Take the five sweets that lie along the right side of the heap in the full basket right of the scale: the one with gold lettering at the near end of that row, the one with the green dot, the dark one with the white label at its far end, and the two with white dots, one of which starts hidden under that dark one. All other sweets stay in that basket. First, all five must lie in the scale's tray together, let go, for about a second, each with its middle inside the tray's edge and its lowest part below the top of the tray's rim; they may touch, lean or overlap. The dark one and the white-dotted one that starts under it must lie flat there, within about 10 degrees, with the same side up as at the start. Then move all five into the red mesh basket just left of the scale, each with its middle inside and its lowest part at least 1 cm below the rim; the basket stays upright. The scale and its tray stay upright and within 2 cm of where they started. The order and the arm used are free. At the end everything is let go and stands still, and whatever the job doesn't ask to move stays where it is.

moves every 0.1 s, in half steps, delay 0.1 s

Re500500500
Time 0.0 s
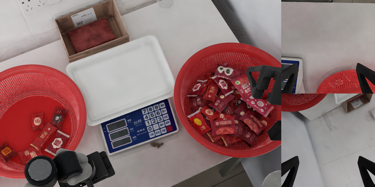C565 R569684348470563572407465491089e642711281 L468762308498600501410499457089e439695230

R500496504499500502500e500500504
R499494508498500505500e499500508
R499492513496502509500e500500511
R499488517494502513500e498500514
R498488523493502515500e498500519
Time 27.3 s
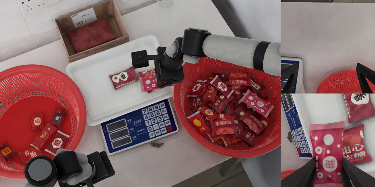C565 R513758376471595486489512599035e586668333 L468762308498600501410499457089e439695230

R401528486502474510500
R425538490501480507500
R464542497501490503500
R490538507
R501516513
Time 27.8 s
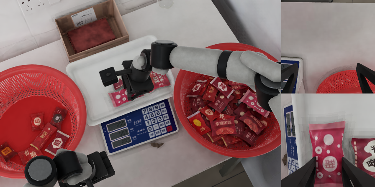C565 R494767371470593479470512595035e572677335 L468762308498600501410499457089e439695230

R502502514
R502494516505502502514
R502492516505502502514
R502492516504502502510
R500494511
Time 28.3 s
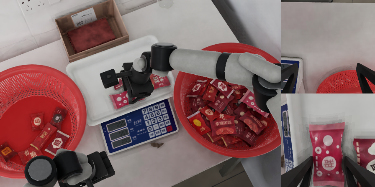C565 R494769371470593479470512595048e571679335 L468762308498600501410499457089e439695230

R500494509
R500496504
hold
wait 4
R504476500
R508454501
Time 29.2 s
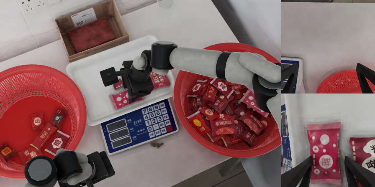C565 R494768372469593480470511595048e572678335 L468762308498600501410499457089e439695230

R552444502499514493508
R597452498496528485508
R635468502496536480500
R645476504496540480500
R645484500496542480500
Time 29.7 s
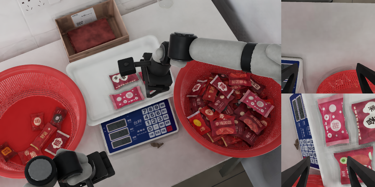C565 R508757372472594482484514598056e582668333 L468762308498600501410499457089e439695230

R641488498496544479500
R644496497498546479500
R643502494498546479500
R644514493497544481500
R644522493497542481500
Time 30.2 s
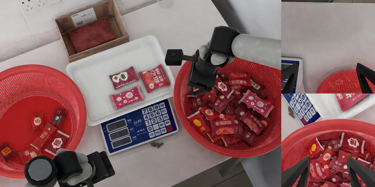C565 R545754372483598490528515595056e601660326 L468762308498600501410499457089e439695230

R641534489498538484500
R637542487498534486500
R635550484497532488500
R632552485498530490500
R612550489500526491500
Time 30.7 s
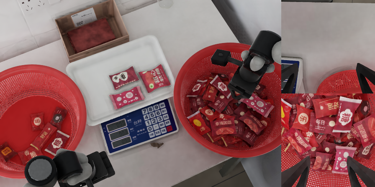C565 R577762371492599494556509583056e614660320 L468762308498600501410499457089e439695230

R595550488500522491500
R553546489500512496500
R523544488498506499500
R509530491
R506516492
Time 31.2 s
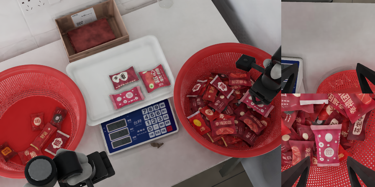C565 R593771370495600496566506575056e618663318 L468762308498600501410499457089e439695230

R501506494
R500504496
R500504496
R500504496
R502504495
R504504495
R502504496
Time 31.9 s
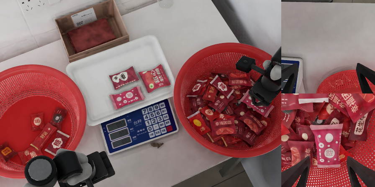C565 R593772370495600496566506575056e618664318 L468762308498600501410499457089e439695230

hold
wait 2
R501514498498498499500
R499528497498496499500
R496540494497494501500
R496542494497492501500
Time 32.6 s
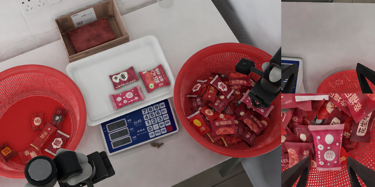C565 R593776369496600495566507575056e617665319 L468762308498600501410499457089e439695230

R499538497500494500500
R497534497500494500500
R497520497
R498508499
R498500504500500500476
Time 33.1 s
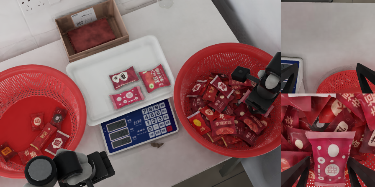C565 R593783368496600493562508578056e616669322 L468762308498600501410499457089e439695230

R498498504500500500476
R497498501499498502486
R496498500
R497498501
hold
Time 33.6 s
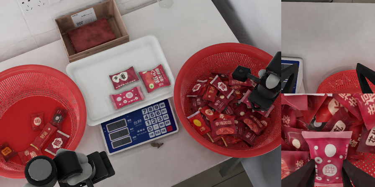C565 R594783369497600494562507578036e616669322 L468762308498600501410499457089e439695230

R497500501500500500506
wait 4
R497478503
R492458503502498501500
R455442508505488504500
R429440512507482503500
R398440511507476503500
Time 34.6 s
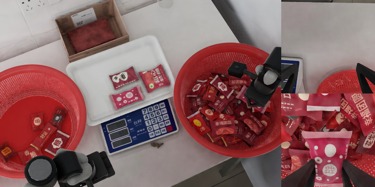C565 R587776370495600495558507581036e615666321 L468762308498600501410499457089e439695230

R378438513508472506500
R372434517512470508500
R377436515513470506500
R376442512512470503500
R373446515512468503500
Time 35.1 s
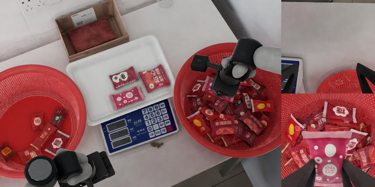C565 R558761373490599502537502593036e607661324 L468762308498600501410499457089e439695230

R364462513514464504500
R366476514515462505500
R365492512515460505500
R361500512515460505500
R356506512515466505500
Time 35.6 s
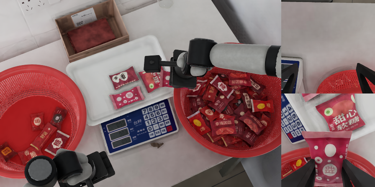C565 R525754377484598511506490599036e590662330 L468762308498600501410499457089e439695230

R358514508512470503500
R360518505511472500500
R358518504511474500500
R357518501510474502500
R361518501510474502500
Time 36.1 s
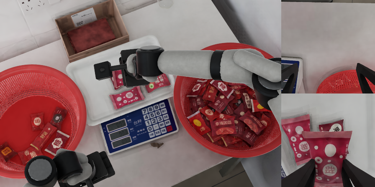C565 R491757381480596519482478596036e566670332 L468762308498600501410499457089e439695230

R391530499506480501500
R414540496504486500500
R455548493500492500500
R484546493
R499528497
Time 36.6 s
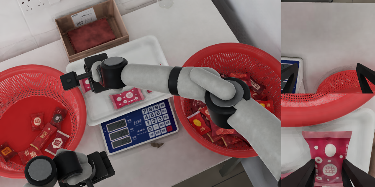C565 R470764381476595520469473591036e547679328 L468762308498600501410499457089e439695230

R503510503
R500500504502500501514
R502500505502500501514
R502500505502500501510
hold
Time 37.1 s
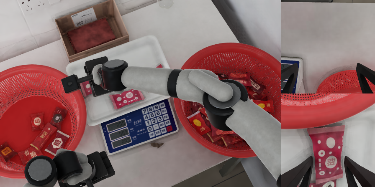C565 R470767381477595519469474591048e546681328 L468762308498600501410499457089e439695230

hold
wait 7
R505474498498502499500
R511450496497504501500
R561446490490518502506
R610462484483530503506
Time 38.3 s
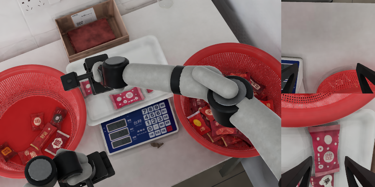C565 R471761379475595518471475592050e551677329 L468762308498600501410499457089e439695230

R649476491482538501500
R663486495481540498500
R657486483478540499500
R650486478478540501500
R653490477477544498500
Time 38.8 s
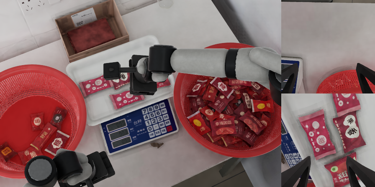C565 R503755373475597508501492600054e579668333 L468762308498600501410499457089e439695230

R658494477475546497500
R653502473473548497500
R651506472471550496500
R649518471474546495500
R648526468476540494500
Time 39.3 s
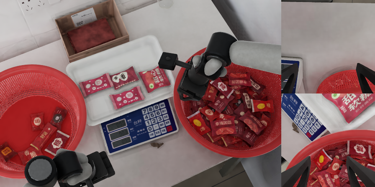C565 R538754367476597497540513591054e604662327 L468762308498600501410499457089e439695230

R645536465478534495500
R639542464478532495500
R635544462480530495500
R633542463480530495500
R619542470484526497500
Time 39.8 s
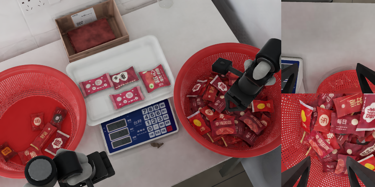C565 R573763360479597487564524573054e619661317 L468762308498600501410499457089e439695230

R603542476486522496500
R559544481490512498500
R525544487494506499500
R502528490
R498514490
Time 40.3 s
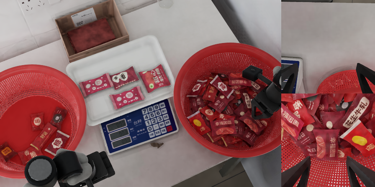C565 R591772357479596483574527562054e623663314 L468762308498600501410499457089e439695230

R499504493
R498502495
R498502495
R498502495
R500502496
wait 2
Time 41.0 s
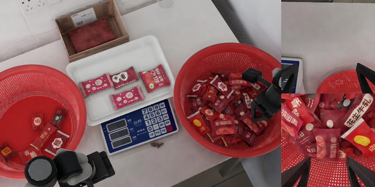C565 R591773356479596482574527561054e623664314 L468762308498600501410499457089e439695230

hold
R495516498
R488532497
R485544493
R485548493
R489542495
R489538495
